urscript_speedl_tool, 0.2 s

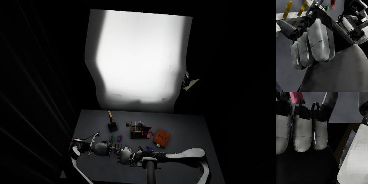R -27 1110 354, 4 100 -7, 99 -5 -16, 34, tips 31 105 75, 33 45 81, 25 75 10, 40 75 -2, 55 74 -17. L -204 1128 454, 17 98 7, 94 -14 -31, 20, tips 35 -96 68, 35 -49 70, 16 -73 11, 30 -72 -4, 44 -72 -18. Camera 1166, 2 73 68, 100 -3 0

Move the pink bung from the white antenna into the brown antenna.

speedl(in_tool([-0.003, -0.150, -0.065, -0.52, 1.35, -0.29]), a=5) # right
rq_move(147) # right
set_thumb([0.000, 0.000, 0.000]) # right
set_index([0.000, 0.000, 0.000]) # right
set_middle([0.000, 0.000, 0.000]) # right
set_ring([0.000, 0.000, 0.000]) # right
set_little([0.000, 0.000, 0.000]) # right
speedl(in_tool([0.000, 0.000, 0.000, 0.00, 0.00, 0.00]), a=5) # left
rq_move(233) # left
set_thumb([0.000, 0.000, 0.000]) # left
set_index([0.000, 0.000, 0.000]) # left
set_middle([0.000, 0.000, 0.000]) # left
set_ring([0.000, 0.000, 0.000]) # left
set_little([0.000, 0.000, 0.000]) # left
